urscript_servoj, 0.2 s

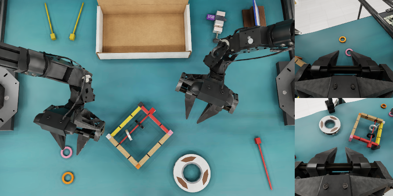R joints -15 9 43 67 52 -131, -69 -120 64, -68 31 -67, 41 91 1, 26. L joints 3 17 40 -54 71 149, -142 208 46, -77 24 -59, 32 95 -3, 37. Camera -166 4 766, 21 0 -98, -2 -100 0
servoj([-0.2584, 0.1622, 0.7540, 1.1767, 0.9121, -2.2852]) # right
rq_move(153) # right
servoj([0.0492, 0.2990, 0.6920, -0.9386, 1.2308, 2.6073]) # left
rq_move(106) # left

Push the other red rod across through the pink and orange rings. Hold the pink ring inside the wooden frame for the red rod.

servoj([-0.2694, 0.1275, 0.8369, 1.1163, 0.9702, -2.3644]) # right
rq_move(152) # right
servoj([0.0760, 0.3193, 0.7352, -0.9861, 1.2492, 2.6501]) # left
rq_move(109) # left
